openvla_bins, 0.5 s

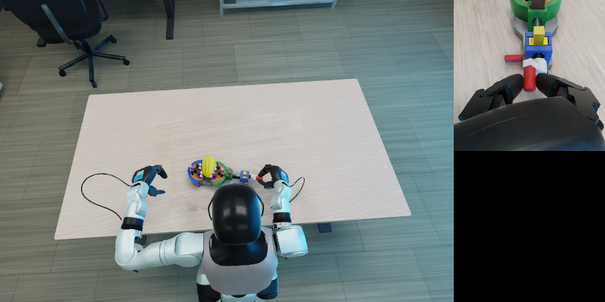R 142 119 1109, -71 25 66, 13 -88 47, 13, tips -10 72 124, -9 93 122, -47 42 55. L -244 127 995, 51 41 75, 2 -88 47, 48, tips 13 52 127, 14 108 132, 46 40 54. Camera 1105, -2 -47 -88

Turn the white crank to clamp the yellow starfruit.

131 119 129 128 128 128 0 128 128 128 128 128 128 128 128 128 128 128 128 128 128 128 144 128 128 128 128 128 128 128 128 128
